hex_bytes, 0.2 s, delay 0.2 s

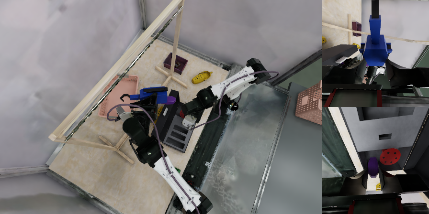R 202 933 266, -8 99 -15, -87 1 49, 34. L -31 646 238, 6 26 96, -2 -97 26, 62. Camera 1007, 0 95 31, 100 0 0

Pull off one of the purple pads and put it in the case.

7F980C81C7E68067F977D800800800800800800C17
